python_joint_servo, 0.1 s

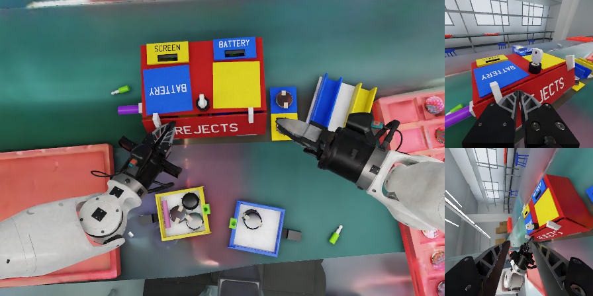R joints 38 -76 -100 -119 -167 5 72, 396 -76 245, 48 84 -26, -13 -23 -96, 38. L joints -4 -31 61 -117 -74 -31 32, 419 155 105, 79 -45 -41, -49 -87 0, 0. Camera 301 -1 868, 9 5 -99, 0 -100 -5
right.servo_j([0.660, -1.322, -1.740, -2.082, -2.917, 0.085, 1.263])
right.gripper.move(0.038)
left.servo_j([-0.064, -0.540, 1.070, -2.036, -1.293, -0.549, 0.567])
left.gripper.move(0.000)

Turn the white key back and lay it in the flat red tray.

left.servo_j([-0.061, -0.538, 1.073, -2.025, -1.289, -0.555, 0.559])
